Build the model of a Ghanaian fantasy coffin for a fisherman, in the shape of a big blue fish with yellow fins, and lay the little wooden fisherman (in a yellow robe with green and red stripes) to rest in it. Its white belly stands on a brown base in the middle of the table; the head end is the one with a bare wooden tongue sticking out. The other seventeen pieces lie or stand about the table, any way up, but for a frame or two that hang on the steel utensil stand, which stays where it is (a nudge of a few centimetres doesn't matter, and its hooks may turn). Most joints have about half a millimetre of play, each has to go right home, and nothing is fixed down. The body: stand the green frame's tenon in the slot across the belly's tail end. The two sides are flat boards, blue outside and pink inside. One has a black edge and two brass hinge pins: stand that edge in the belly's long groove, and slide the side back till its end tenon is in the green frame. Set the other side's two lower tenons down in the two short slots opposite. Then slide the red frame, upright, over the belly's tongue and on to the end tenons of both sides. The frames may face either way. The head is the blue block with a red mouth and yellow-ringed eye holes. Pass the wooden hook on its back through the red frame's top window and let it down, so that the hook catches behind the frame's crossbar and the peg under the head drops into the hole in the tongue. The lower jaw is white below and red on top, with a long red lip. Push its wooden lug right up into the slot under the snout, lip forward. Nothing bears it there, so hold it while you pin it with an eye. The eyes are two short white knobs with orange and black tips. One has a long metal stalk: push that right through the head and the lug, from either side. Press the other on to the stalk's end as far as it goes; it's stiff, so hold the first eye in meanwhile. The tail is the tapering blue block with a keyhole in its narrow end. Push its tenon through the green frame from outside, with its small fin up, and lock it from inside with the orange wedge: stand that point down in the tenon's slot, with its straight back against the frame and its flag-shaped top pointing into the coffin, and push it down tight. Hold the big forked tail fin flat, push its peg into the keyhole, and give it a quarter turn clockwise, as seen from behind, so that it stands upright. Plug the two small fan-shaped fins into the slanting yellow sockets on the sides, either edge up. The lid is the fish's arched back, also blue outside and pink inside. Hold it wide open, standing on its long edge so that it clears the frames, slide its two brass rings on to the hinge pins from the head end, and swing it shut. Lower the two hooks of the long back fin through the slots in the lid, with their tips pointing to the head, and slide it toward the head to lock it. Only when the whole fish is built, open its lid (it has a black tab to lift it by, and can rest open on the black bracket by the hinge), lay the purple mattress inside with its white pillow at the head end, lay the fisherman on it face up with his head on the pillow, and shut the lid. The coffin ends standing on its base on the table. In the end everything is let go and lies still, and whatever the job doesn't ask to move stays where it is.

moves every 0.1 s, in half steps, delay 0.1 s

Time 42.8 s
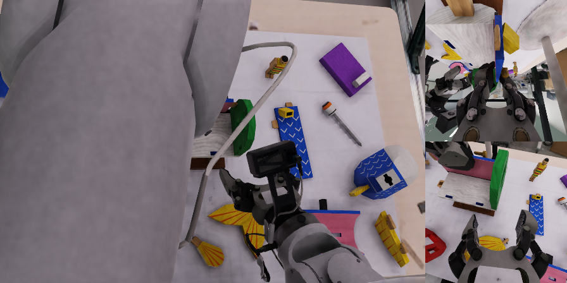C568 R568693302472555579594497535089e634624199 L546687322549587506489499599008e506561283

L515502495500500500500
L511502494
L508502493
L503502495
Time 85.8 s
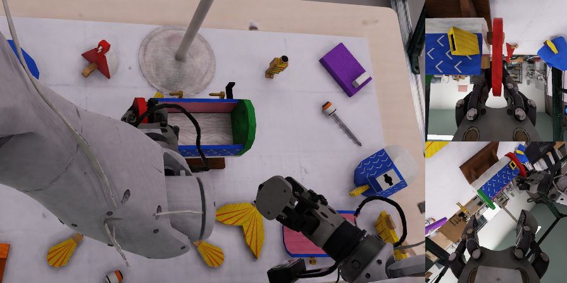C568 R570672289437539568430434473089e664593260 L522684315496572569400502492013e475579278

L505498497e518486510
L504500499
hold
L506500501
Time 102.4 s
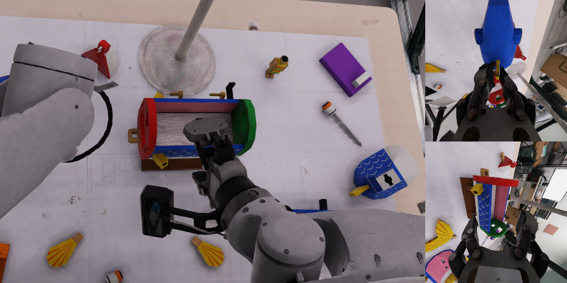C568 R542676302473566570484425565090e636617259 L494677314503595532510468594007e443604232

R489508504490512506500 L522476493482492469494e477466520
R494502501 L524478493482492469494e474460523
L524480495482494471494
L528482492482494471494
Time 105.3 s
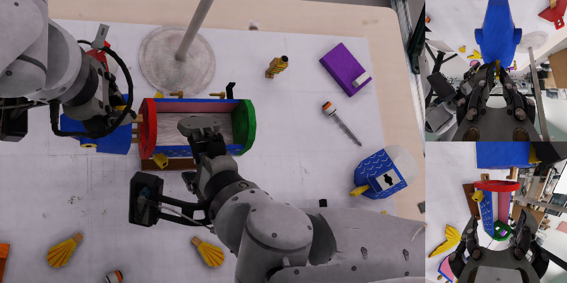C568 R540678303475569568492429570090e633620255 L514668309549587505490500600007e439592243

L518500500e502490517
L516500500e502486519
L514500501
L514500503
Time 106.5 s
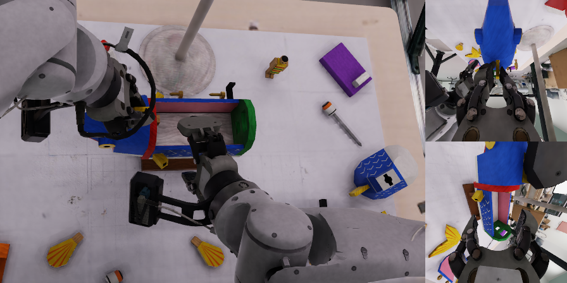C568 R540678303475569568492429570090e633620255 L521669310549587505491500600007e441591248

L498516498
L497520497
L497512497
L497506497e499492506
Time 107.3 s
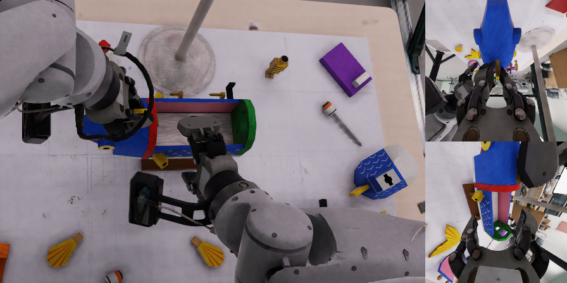C568 R540678303475569568492429570090e633620255 L521672310549587505491500600007e441590249

L498506498
L498506498
L497504497
L498504498
L498504498
L498504498
L498504498
L497504497498500502516
L498504498498500502516
L498504498500500500512
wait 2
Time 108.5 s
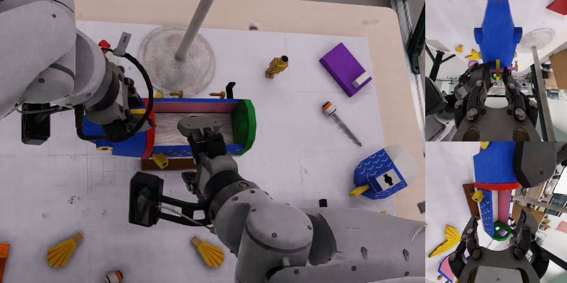C568 R540678303475569568492429570090e633620255 L520672310549587504490500600021e441590249

hold
hold
R523492497500510502472 L494488501
R548486496497522503472 L486476499
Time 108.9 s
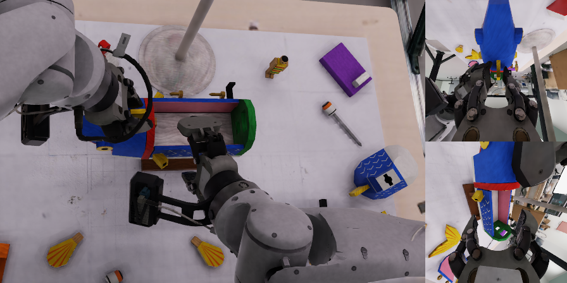C568 R540678303475569568492429570090e633620255 L520673310549587504491500600021e441590249

R565486492497526503482 L484472500
R570488491497528503500 L487474503
R564492489498524502500e529506459 L489478502
R563492491497522503500e533506454 L489478502
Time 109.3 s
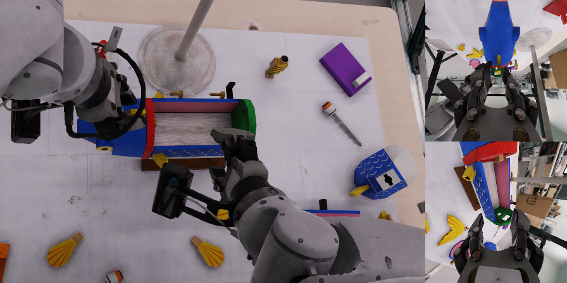C568 R553675302487570570507430571062e639620251 L518668309549587504490501600021e439588247

R570496487495522503500 L489478502e489476504
R574496490497522503500 L489478502e489474504
R574494492499522504500 L492474500502500498500
R576496490498522502500e537494453 L498468500503498495500
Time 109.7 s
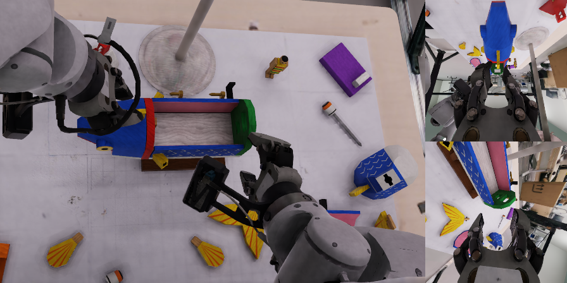C568 R565674300495571570519432571062e645620245 L516664309549587504490500600021e437584247

R576498490498522502500e536494449 L502466498504498493500
R577502486495522503500 L515452499506498489500
R576500488498522502500 L525442497509496486500
R575500492498522502500 L529438496510496484500
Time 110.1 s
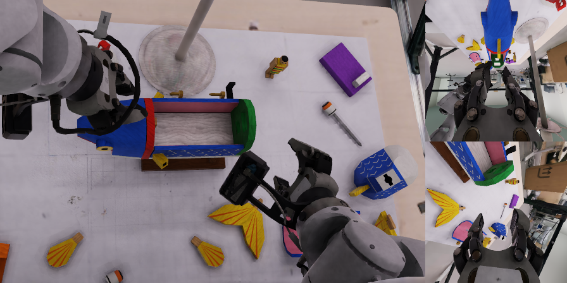C568 R582674298505572569532433567062e653617236 L517656308555583508488498599021e433581244

R572502489498520502500e532484456 L536442494507498485500
R574502490498520502500e531484452 L544444493507498485500
R575504486497522503500 L551442493510496484500
R546502494498514502500 L530466494506498489500
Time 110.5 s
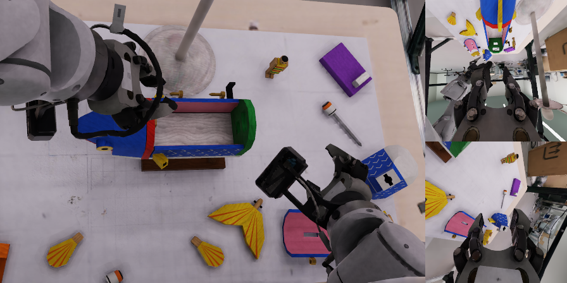C568 R597674296514573566543435562062e660614229 L525644307563576515485493599021e431579241

R544502495498512502500 L534470493505500489500
R557504492497518503500e521482472 L546462496507496487500
R574506492498522502500e524478466 L559452493510496484500
R545504491498514502500 L539470492505500489500
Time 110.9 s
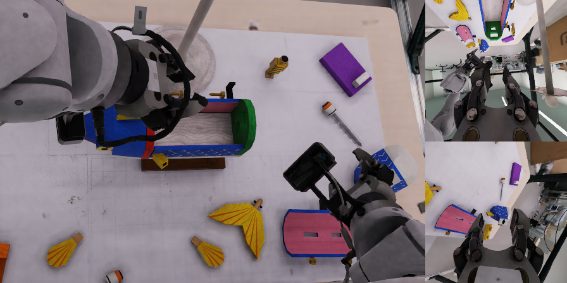C568 R608675295521575563552437558062e664610226 L533636307569569521481489598021e431580241

R541504493500514502500 L537476492505500489500
R544506493499518504500 L544472495507498487500
R548508494498516502500 L549472490507498487500
R540506496498514500500e506494481 L540476495506498489500
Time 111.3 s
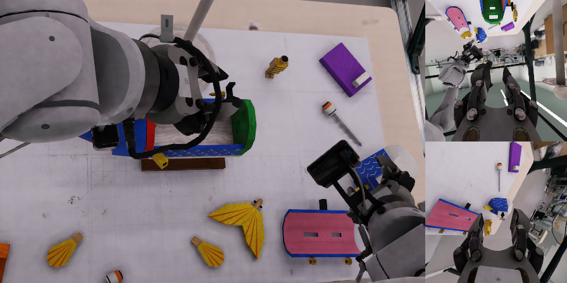C568 R617676294526576559559439552062e667607223 L542631306575562525479487597021e432581241

R529504496500510500500e501500478 L528484494504500491500
R522506495500510502500 L523488497504500491500
R520506494498510502500 L521490498504498491500
R519504496498510500500 L519492496504498493500
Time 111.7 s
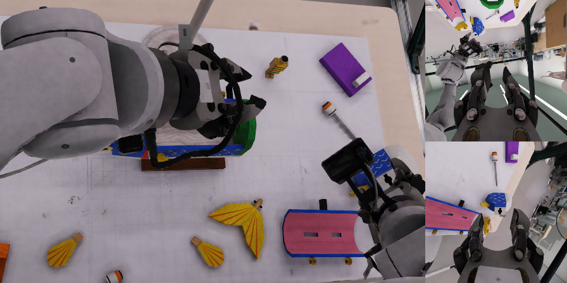C568 R622677293530577557563439548062e668606220 L547627305578555528477485596021e433583241

R517504498500508500500 L517494496503500495500
R515504499500506502500 L517494496503500495500
R515504497498506502500 L517494498504498493500
R516504500500508500500e494506482 L515496495502498492500
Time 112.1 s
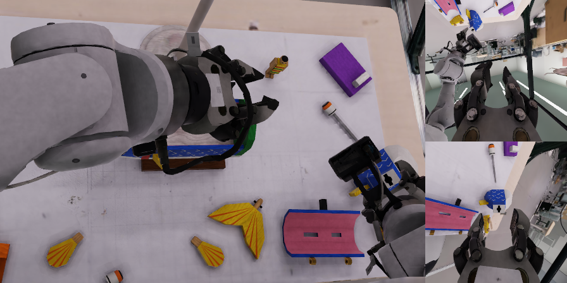C568 R625678293533577555566440545062e668606219 L551626305580551531475483595021e434585241

R513504499500506500500e492508482 L511498494
R503504497 L507500497
hold
hold
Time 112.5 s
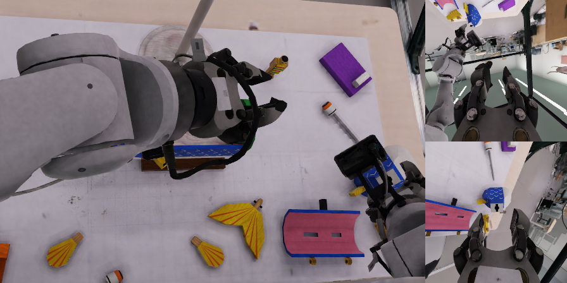C568 R628679292534577553567440543062e668606217 L552625304582548531473483595021e434586241

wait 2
R505510505
R510520510
R513524513
R513522515
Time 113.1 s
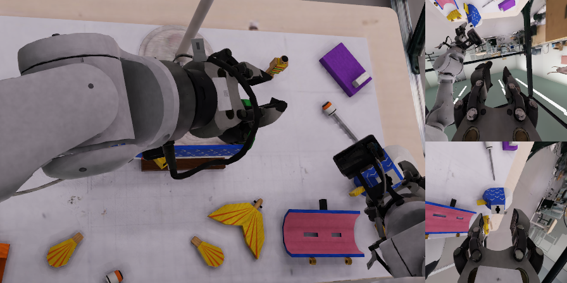C568 R629681293534578553568441543062e668606217 L552625304582549531473483595021e434586241

R508512510
R506510510
R506514510e491510494
R508514510e490510492
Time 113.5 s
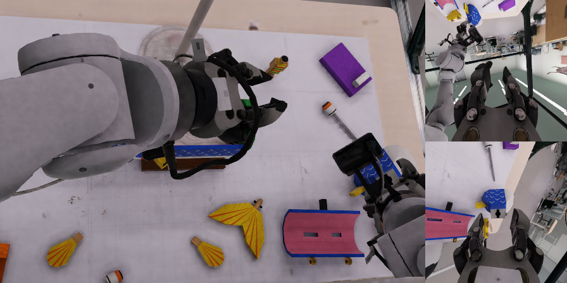C568 R630685295534577553568440543062e667607218 L552625304582549531473483595021e434586241

R505510503
R503508503
R505510505
R505512507
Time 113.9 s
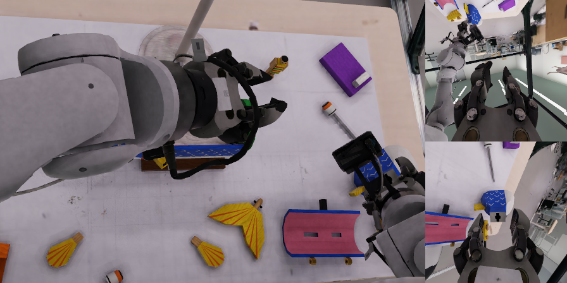C568 R632687296534577553568440543062e666608217 L552625304582549531473483595021e434586241

R506510510
R503506507
R501502504500500500460
R500498502500500500460
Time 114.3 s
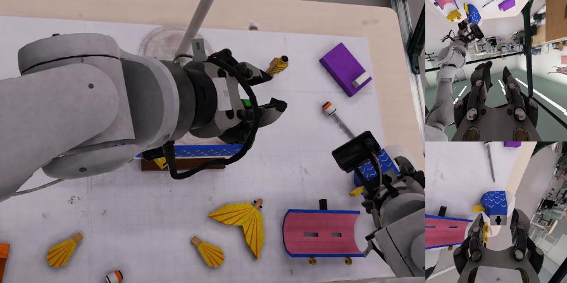C568 R633689297534578553568440543056e665609217 L552625304582549531473483595021e434586241

R500498502500500500460
R500498502500500500464
R500498502500500500464
R500498502500500500464
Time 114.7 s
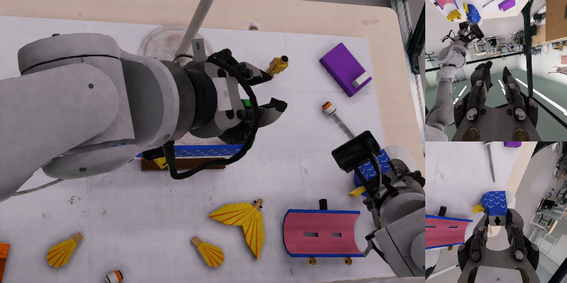C568 R632689297534578553568440544037e665609217 L552625304582549531473483595021e434586241

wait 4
R500486502
R500472502
R499464504502500502490
R498464502499500504490
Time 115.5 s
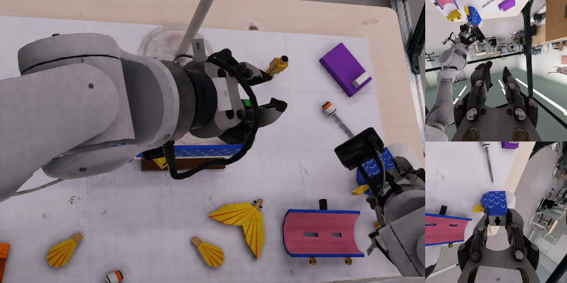C568 R632685298534578553568441543037e666608217 L552625304582549531473483595021e434586241

R487462501495500515490
R478460507492502525490
R470450514491502531490
R464446515491502533490
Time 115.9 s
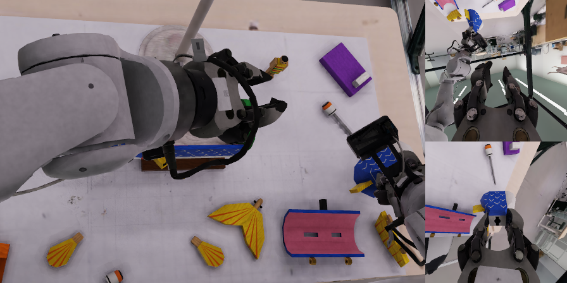C568 R628678298523585547576454546037e670603218 L552625304582549531473483595021e434586241

R459444518490502535490
R457446519490500535490
R454446523492502535490
R452448522490504535490
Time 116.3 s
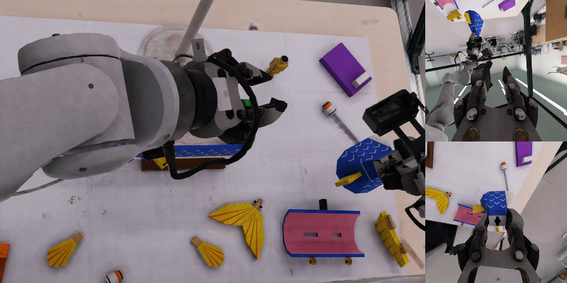C568 R618668300500592539585480548037e672600220 L552625304582549531473483595021e434586241

R448450523490502537490
R445452525490502537490
R448456523490504537490e493508523
R445456525490504537490e494506527
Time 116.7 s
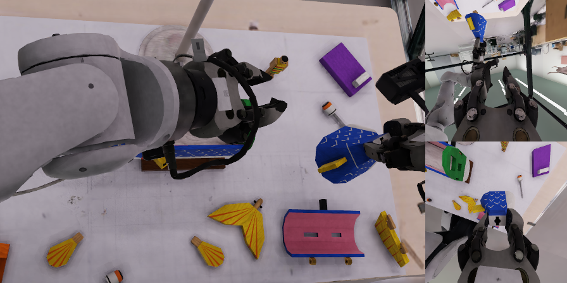C568 R606658303475592530587508548037e670603222 L552625304582549531473483595021e434586241

R450458524490504535490
R447460525490504535490
R444466522488504536490
R444466522487504538490e486514528
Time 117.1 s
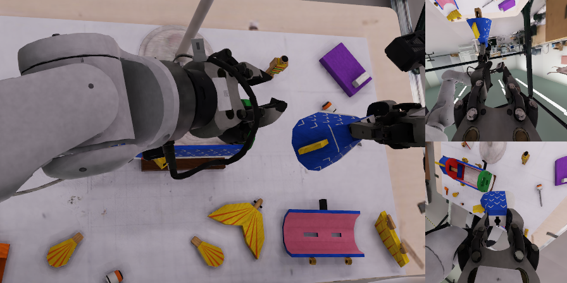C568 R594650306452585523583534544037e668606227 L552625304582549531473483595021e434586241

R446468521487504538490e489508524
R453474520488502534490
R453478518488502534490
R456482513489502532490
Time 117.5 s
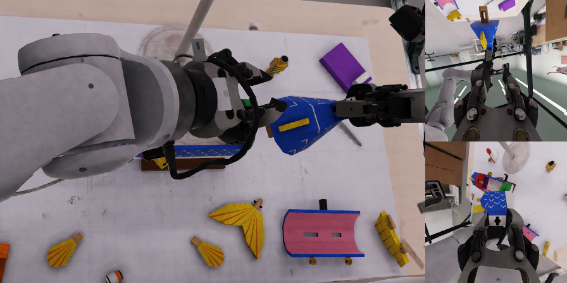C568 R585644309434573517573556539037e664609231 L552625304582549531473483595021e434586241

R469488510491502523490e492506508
R477492509491504521490e498500510
R482494508492502519490
R482498506492502517490
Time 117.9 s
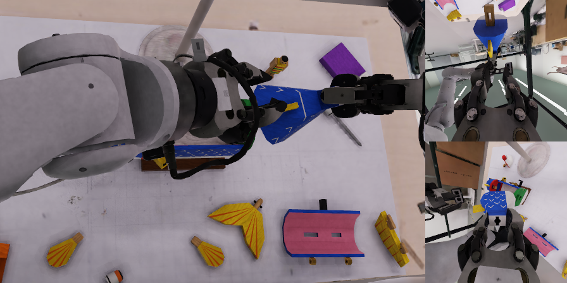C568 R577640311420559513559573534037e661612233 L552625304582549531473483595021e434586241

R483496504495502515490
R489498504496500509490
R489498504495502511490
R487496505495502515490e497502503
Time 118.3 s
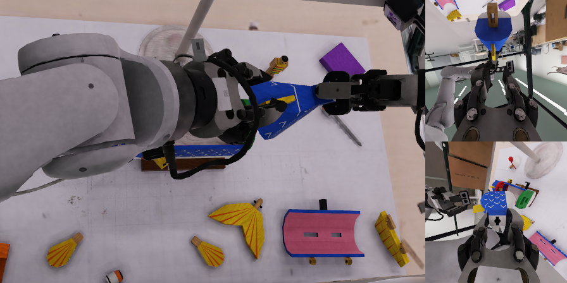C568 R574639312415552512552579531037e659614233 L552625304582549531473483595021e434586241

R487498505494502517490e497502503
R491502502495500511490
R495502503
hold
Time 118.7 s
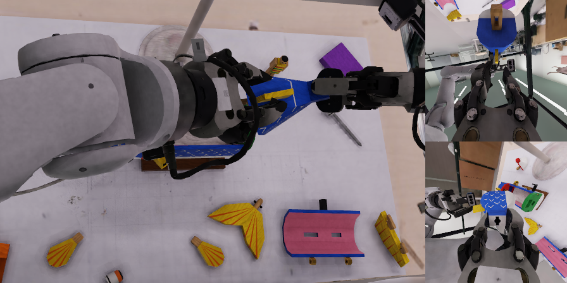C568 R572639313411544511545585528037e658615233 L552625304582549531474483595021e434586241

hold
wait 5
L510504502
L519510506502502500500
L523512509
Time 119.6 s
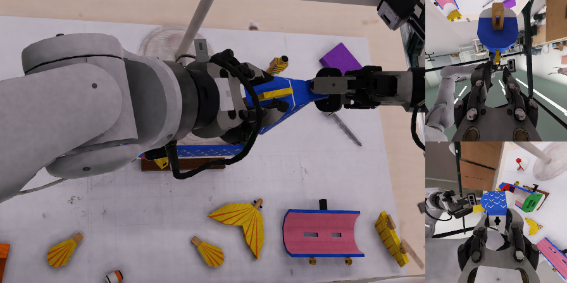C568 R571639313410543511544585528037e657615234 L554626305582549531474483595021e435587242

L523512509
L515508505
L513508505
L513508507
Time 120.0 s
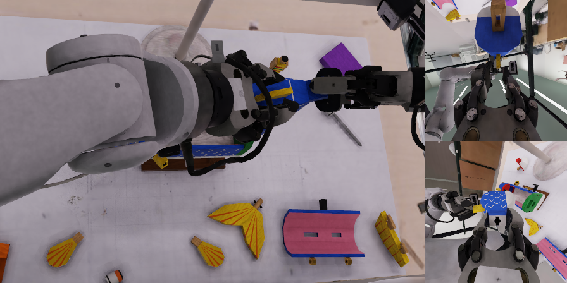C568 R571639313410543511544585528037e657615234 L558628306582548531475483595021e438590245

L513508507500500498500
L507504506
L507504504
L512506503
